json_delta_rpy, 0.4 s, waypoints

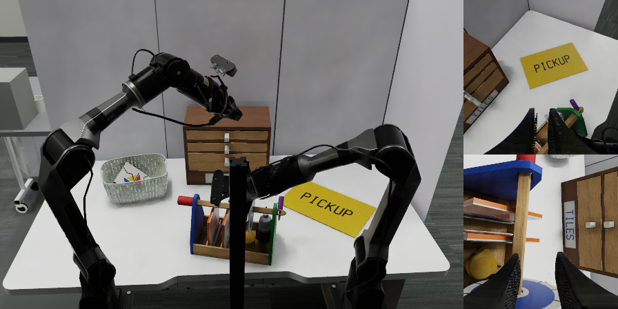R 203 -8 203, 68 29 -67, 71 -7 70, 30. L 236 -14 418, 40 -62 -67, -86 -51 -4, 9. Camera -657 28 870, 84 -3 -54, -4 -100 0

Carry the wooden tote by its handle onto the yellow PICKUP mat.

{"right": {"position": {"x": -1.0, "y": -8.3, "z": -32.0}, "rotation": {"roll": 0.2, "pitch": 4.0, "yaw": -7.1}}, "left": {"position": {"x": 0.0, "y": 0.0, "z": 0.1}, "rotation": {"roll": 0.0, "pitch": 0.0, "yaw": -0.1}}}
